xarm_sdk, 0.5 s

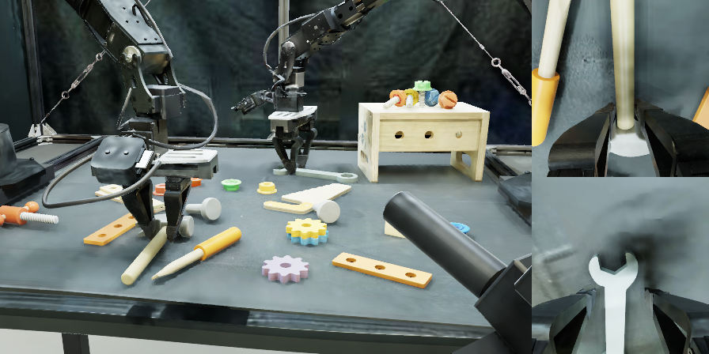R 212 -47 15, 1 0 -100, 95 -30 0, 47. L -158 96 19, 0 0 -100, 2 100 0, 14. Camera -755 -118 270, 95 13 -27, 13 -99 0
right.set_servo_cartesian([212.0, -46.6, 15.3, 179.8, -0.3, 72.6])
right.set_gripper_position(624)
left.set_servo_cartesian([-157.7, 95.7, 18.7, 180.0, 0.2, 178.6])
left.set_gripper_position(193)

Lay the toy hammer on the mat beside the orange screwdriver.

right.set_servo_cartesian([210.6, -48.9, 13.2, 179.8, 0.0, 72.6])
right.set_gripper_position(34)
left.set_servo_cartesian([-157.5, 95.8, 18.7, 179.9, 0.3, 178.6])
left.set_gripper_position(367)
